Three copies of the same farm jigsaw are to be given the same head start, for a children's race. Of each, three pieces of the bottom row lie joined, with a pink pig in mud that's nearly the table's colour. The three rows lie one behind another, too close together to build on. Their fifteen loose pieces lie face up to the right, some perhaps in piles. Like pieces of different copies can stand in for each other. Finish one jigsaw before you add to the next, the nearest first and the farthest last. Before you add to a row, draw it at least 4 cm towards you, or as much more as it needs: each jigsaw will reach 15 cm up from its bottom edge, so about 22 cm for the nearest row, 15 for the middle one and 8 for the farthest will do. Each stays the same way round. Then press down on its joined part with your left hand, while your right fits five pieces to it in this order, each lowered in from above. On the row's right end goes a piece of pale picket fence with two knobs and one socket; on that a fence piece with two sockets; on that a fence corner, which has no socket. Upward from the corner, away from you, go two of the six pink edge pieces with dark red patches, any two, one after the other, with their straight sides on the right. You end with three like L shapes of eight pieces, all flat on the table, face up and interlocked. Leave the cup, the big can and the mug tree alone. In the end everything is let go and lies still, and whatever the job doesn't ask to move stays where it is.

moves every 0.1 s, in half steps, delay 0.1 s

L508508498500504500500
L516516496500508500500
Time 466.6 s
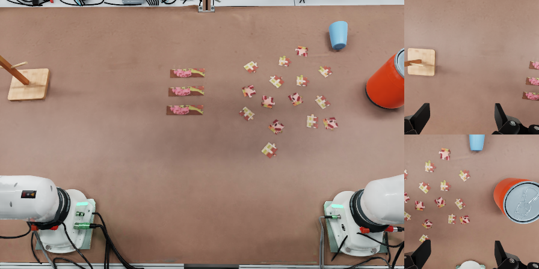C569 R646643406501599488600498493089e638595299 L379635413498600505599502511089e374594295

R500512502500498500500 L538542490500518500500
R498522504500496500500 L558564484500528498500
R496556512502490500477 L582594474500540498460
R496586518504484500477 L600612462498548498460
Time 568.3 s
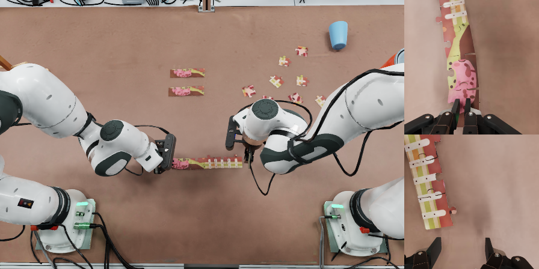C569 R547755332500600498521502598065e612600300 L469759320537593497487502401012e395604314

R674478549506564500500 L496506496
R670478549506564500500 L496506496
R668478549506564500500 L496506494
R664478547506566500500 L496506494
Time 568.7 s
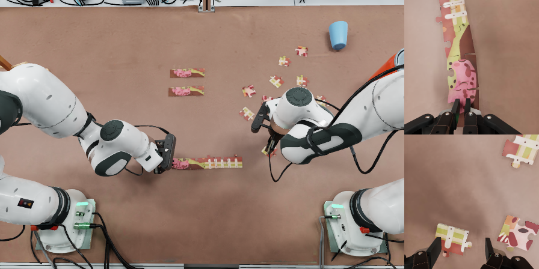C569 R572755341501600497550502587065e620596295 L469759320537593497487502401012e395604314

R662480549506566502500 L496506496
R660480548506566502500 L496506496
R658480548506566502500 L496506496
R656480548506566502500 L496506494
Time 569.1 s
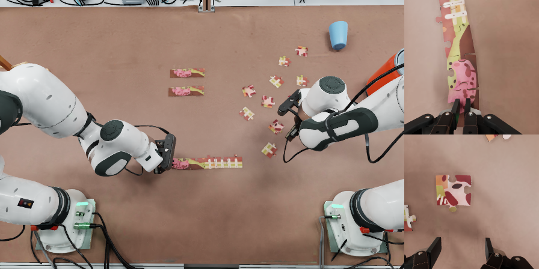C569 R596754351501600498574501567065e627594294 L469759320537593497487502401012e395604314

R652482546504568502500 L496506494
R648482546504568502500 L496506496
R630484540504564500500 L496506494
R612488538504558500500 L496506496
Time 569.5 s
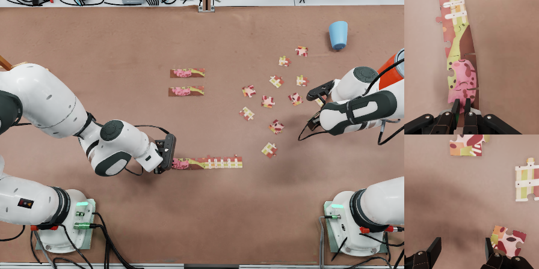C569 R621754359500600498591500542065e632594295 L469759320537593497487502401012e395604314

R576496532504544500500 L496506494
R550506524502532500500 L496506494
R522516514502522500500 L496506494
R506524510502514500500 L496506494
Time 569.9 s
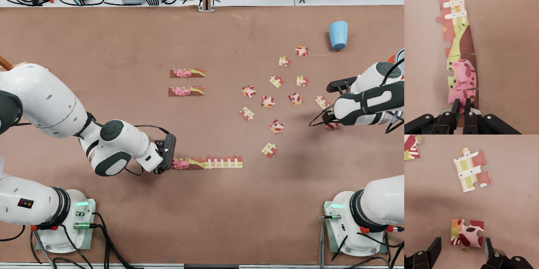C569 R634754363500600499597500523065e636595296 L469759320537593497487502401012e395604314

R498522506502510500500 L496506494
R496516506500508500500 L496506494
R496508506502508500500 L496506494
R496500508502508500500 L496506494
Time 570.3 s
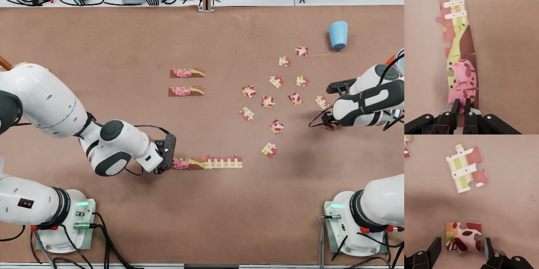C569 R635757363500600499598500522065e636596301 L469759320537593497487502401012e395604314

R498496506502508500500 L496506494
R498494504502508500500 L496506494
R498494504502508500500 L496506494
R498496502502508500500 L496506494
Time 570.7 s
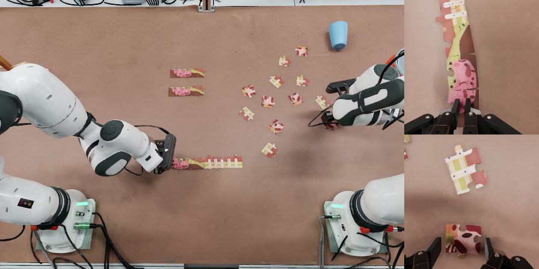C569 R634758364500600499598500521065e636596302 L469759320537593497487502401012e395604314

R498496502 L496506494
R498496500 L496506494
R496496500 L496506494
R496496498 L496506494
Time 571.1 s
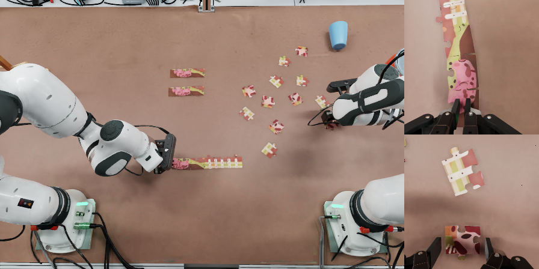C569 R635757364500600500598500518065e636596302 L469759320537593497487502401012e395604314

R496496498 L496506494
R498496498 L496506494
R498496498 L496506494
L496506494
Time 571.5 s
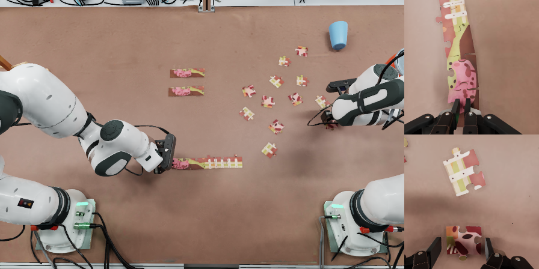C569 R634757364500600500598500518065e636596302 L469759320537593497487502401012e395604314

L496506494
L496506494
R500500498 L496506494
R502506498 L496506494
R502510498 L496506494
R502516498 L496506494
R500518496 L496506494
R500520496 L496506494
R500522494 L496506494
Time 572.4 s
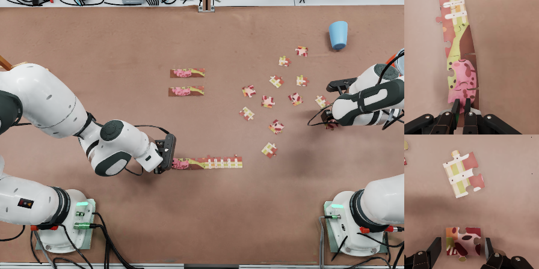C569 R634757365500600501598500518065e636596301 L469759320537593497487502401012e395604314

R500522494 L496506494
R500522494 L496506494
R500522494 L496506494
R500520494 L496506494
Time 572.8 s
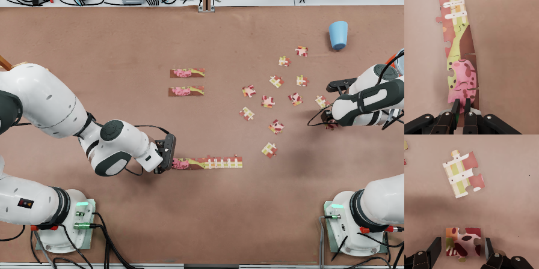C569 R634758365500600501598500518065e636596302 L469759320537593497487502401012e395604314

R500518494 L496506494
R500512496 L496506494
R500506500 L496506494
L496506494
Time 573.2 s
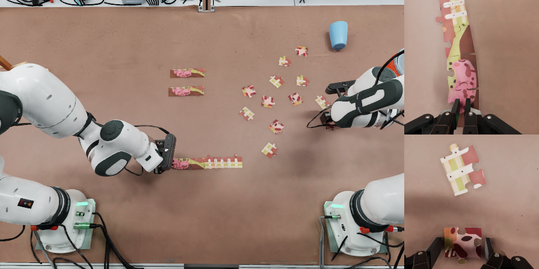C569 R634760364500600500598500517065e636597304 L469759320537593497487502401012e395604314

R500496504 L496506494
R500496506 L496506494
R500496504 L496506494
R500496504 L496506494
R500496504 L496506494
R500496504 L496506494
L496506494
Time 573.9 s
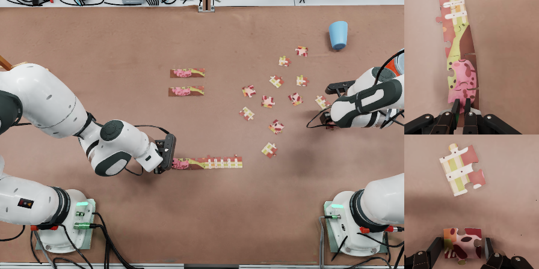C569 R634760364500600500599500517065e636597305 L469759320537593497487502401012e395604314

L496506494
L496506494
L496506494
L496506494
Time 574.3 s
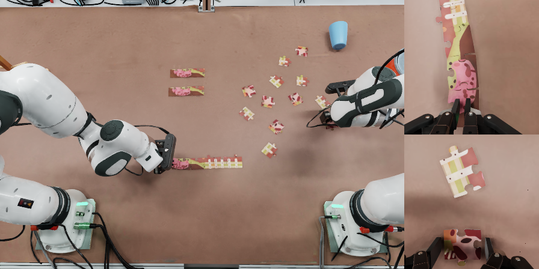C569 R634760365500600500598500517065e636597305 L469759320537593497487502401012e395604314

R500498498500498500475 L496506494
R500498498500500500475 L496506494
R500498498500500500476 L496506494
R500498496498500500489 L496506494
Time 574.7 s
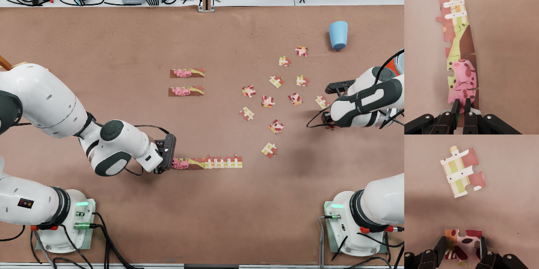C569 R634760365500600500598500518051e636597305 L469759320537593497487502401012e395604314

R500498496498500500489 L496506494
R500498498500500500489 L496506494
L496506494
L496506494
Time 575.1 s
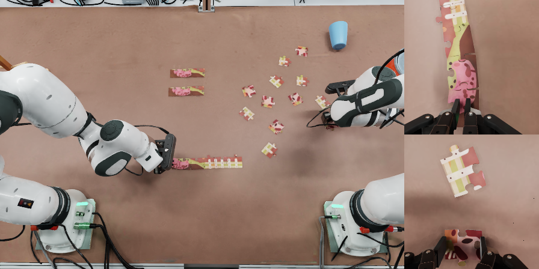C569 R634760364500600500598500518051e636597305 L469759320537593497487502401012e395604314

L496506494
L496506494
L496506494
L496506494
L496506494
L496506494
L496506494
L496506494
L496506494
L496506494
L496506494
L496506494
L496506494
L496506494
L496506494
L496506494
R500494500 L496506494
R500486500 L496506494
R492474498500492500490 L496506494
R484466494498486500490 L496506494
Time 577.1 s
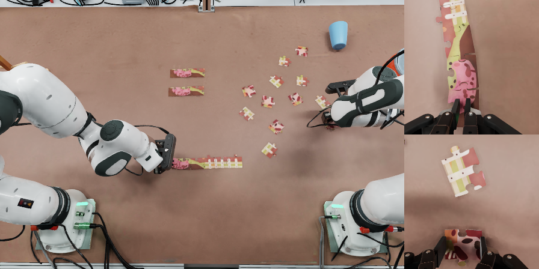C569 R634759364500600501598500518051e636597303 L469759320537593497487502401012e395604314

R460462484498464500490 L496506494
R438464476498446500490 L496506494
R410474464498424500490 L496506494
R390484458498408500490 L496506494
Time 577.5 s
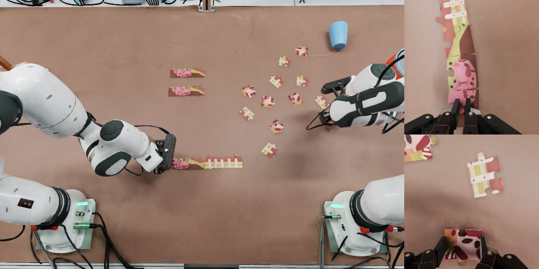C569 R628755363500600501593500536051e635595298 L469759320537593497487502401012e395604314

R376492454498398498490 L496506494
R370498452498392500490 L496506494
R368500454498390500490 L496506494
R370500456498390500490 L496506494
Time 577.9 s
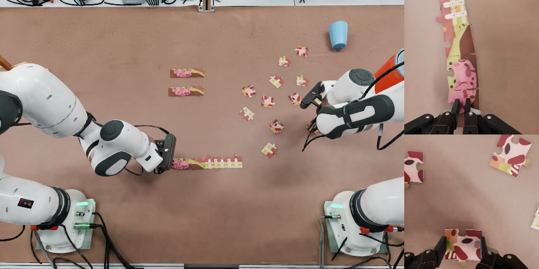C569 R611753357500600501563500578051e630594293 L469759320537593497487502401012e395604314

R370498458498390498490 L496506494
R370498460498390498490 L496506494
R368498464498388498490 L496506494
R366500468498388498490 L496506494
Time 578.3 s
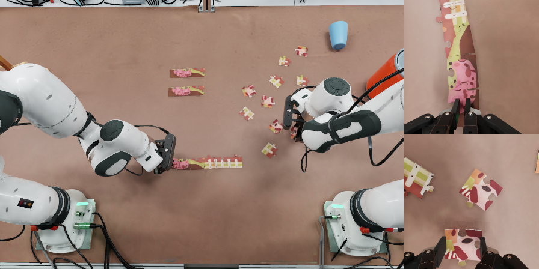C569 R592753349499600501511499599051e626594291 L469759320537593497487502401012e395604314

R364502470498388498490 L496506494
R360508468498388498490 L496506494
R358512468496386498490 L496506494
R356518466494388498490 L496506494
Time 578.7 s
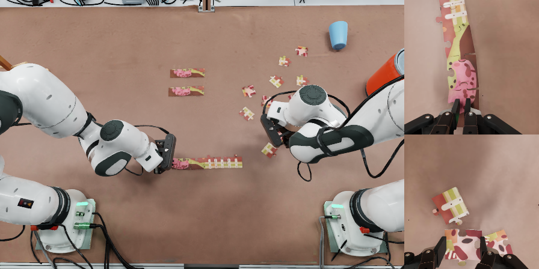C569 R574751343499600503455497589051e622594290 L469759320537593497487502401012e395604314

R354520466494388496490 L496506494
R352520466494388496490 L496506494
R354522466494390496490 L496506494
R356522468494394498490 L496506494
